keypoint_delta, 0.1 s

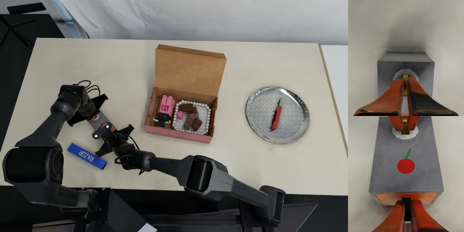R -259 855 260, -50 68 53, 73 0 68, 9. L -322 812 327, -9 99 11, 73 -1 68, 5. Camera 885, 0 93 37, 100 0 0

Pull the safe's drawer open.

R500500500507500506494500494 L500500500496501497504500503
